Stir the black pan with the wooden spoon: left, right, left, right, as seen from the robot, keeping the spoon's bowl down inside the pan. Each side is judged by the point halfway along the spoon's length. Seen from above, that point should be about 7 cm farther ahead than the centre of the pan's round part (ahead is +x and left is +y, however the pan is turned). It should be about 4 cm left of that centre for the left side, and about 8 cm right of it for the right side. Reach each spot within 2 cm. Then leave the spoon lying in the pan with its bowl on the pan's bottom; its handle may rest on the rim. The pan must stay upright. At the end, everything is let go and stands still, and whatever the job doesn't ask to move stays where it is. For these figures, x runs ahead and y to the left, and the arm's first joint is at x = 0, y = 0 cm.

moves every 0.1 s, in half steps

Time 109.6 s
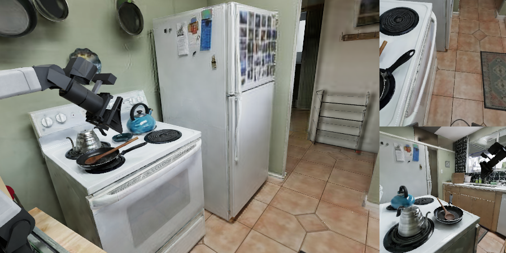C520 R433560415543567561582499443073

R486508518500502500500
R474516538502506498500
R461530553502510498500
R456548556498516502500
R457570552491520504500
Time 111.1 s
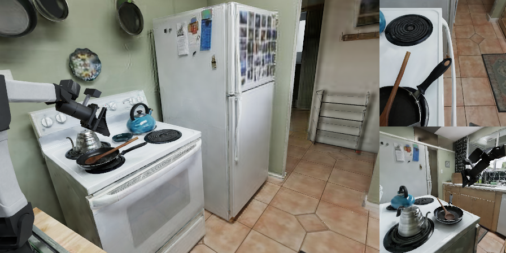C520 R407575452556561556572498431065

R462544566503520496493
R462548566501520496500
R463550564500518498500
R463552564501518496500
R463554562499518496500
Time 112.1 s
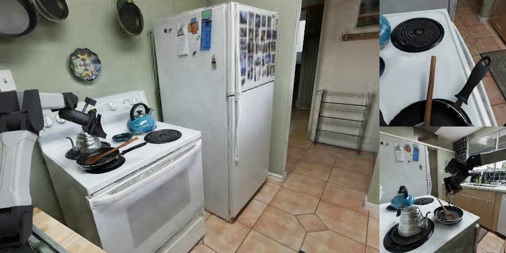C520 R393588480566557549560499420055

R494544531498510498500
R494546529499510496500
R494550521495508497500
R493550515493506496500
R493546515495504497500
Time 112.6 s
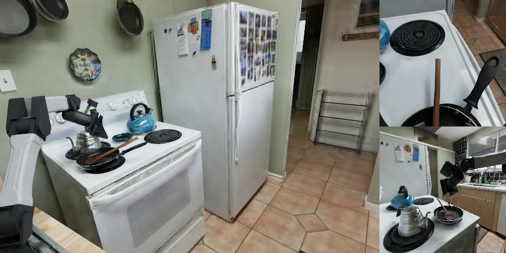C520 R393591486569555547556501417055

R491542513495504497500
R492542511495504497500
R492544511493504496500
R492546509493502496500
R493544505493502496500
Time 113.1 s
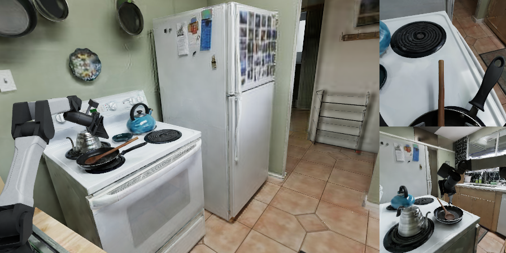C520 R392592489570555546555501416055

R492540498492502498500
R492536498492500498500
R493536496492500498500
R493538496492500498500
R493538496493500496500
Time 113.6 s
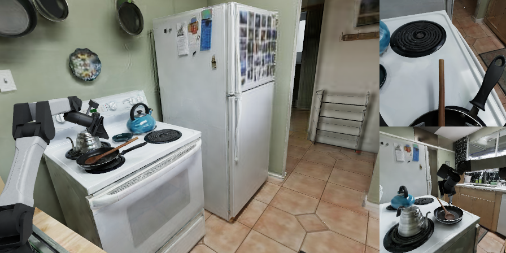C520 R392593489570555546555500416055

R493534496493500496500
R495526497
R499514496
R503504496
R505498497
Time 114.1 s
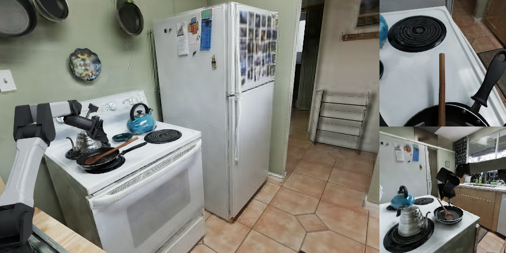C520 R391597489571555545555498416055

R503500496
R503500496
hold
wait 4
R502496500
R502494500
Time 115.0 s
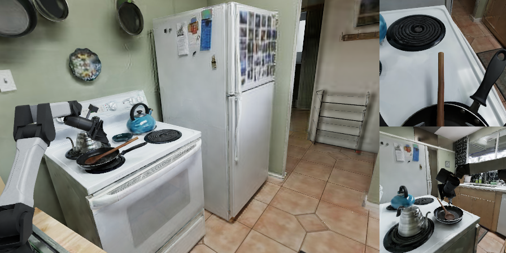C520 R391598488571555544555497416055

R502494500
R502494500
R500494500
R500494500
R500494500
R525498517505500495500
R548502536511500488500
R553506531507500487500
R567524524500500482500
R568538528498500481500
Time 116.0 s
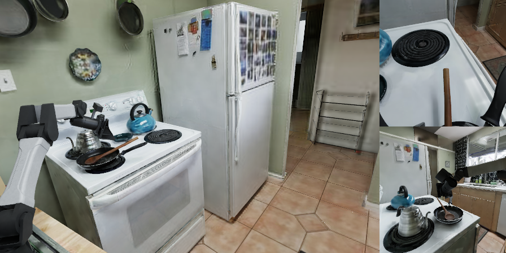C520 R398596497573546550554505416055

R564546527496498481500
R548550514489498484500
R536572503482498486500
R524582501482498490500
R520582504485498493500
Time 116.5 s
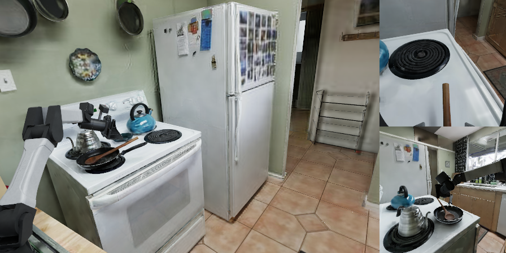C520 R406599501576540551555504416055

R520576502487500495500
R520568500488500498500
R518562502488500498500
R516558503490498498500
R511558504492498498500
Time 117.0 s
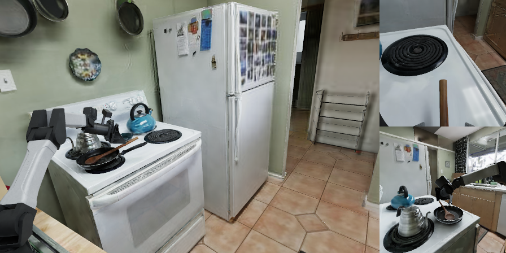C520 R408605502577540550554502416055

R511554504492498498500
R510554502490498498500
R510554500490498498500
R508550500490498500500
R506544499490498500500
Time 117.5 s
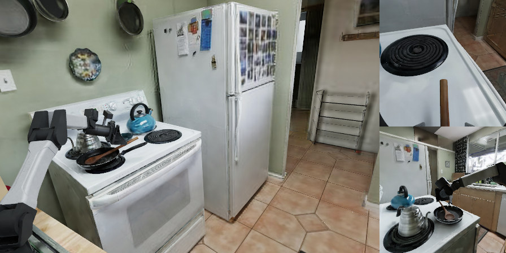C520 R409607502577540550554501416055

R506542499490498500500
R504540499492498500500
R504538501492498500500
R504530501494498499500
R502516502
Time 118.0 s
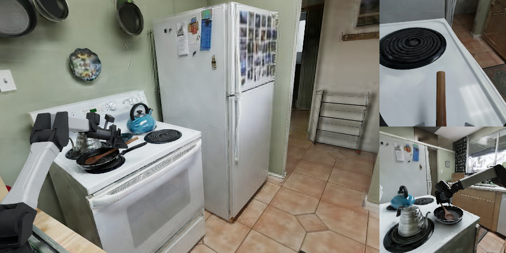C520 R410612501577542548554497416055

R499500504
R499492506
R497492504
R499492504
R499494504
R500494502
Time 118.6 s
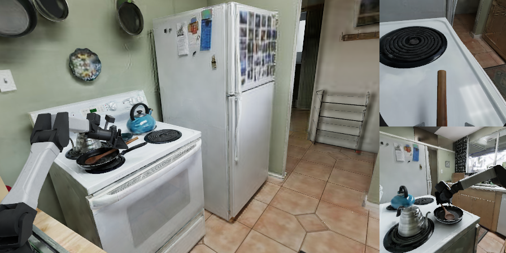C520 R410613502577542549555497416055

R500494502
R500494502
R500496502
R500496502
R500496502
R500494502
R500494502
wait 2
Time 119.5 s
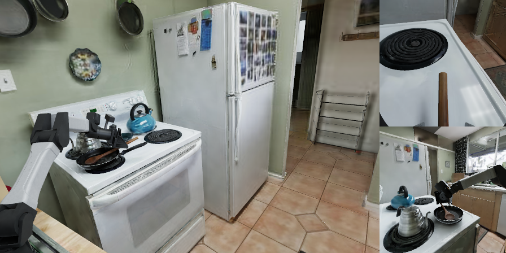C520 R410612502577541549555498416055

hold
hold
R500502498500500500460
R498502498500500500460
R500502498500500500460
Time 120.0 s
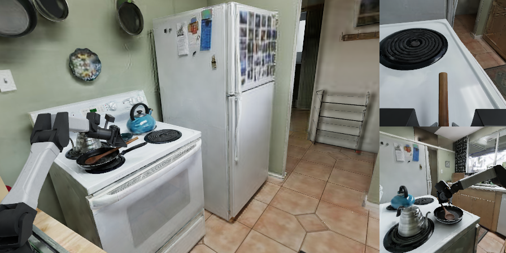C520 R410612502577541549555498416017

R500502498500500500481
R498502498500500500487
R498502498500500500487
R500502498500500500487
R500466512509496498490
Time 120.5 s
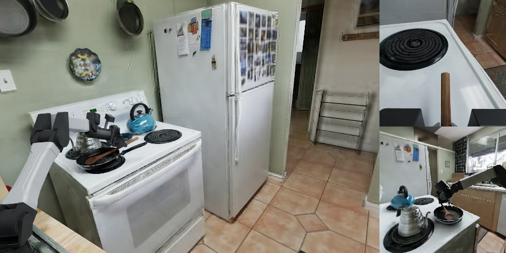C520 R410611503577541550555499416014

R501432525516494493490
R499412524517490487490
R498396520516488483490
R493392507511484478490
R489394496507484473490
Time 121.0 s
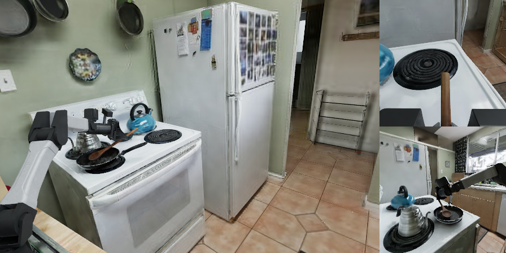C520 R410600509576527559560505420014

R485406485502484468490
R478422477499484465490
R475454473491486464490
R477478471486488467490
R484496476485492474490
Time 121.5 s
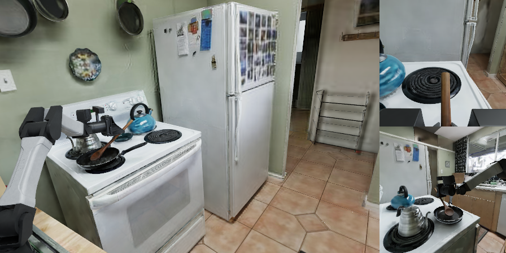C520 R408593507574511567567495426014

R491498482485496485490
R494490491492498490490
R493490494497498495490
R491496494497498495490
R491504494
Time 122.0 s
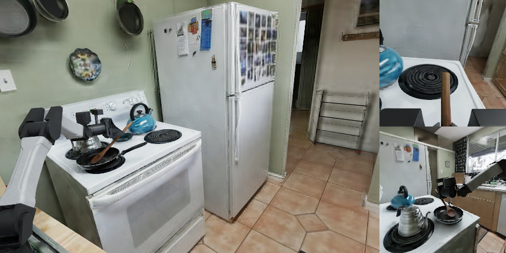C520 R408595505574511567568488427014

R491508496495500497490
R491508496
R491508496
R491506496
R491506496
R491506496
R491506496
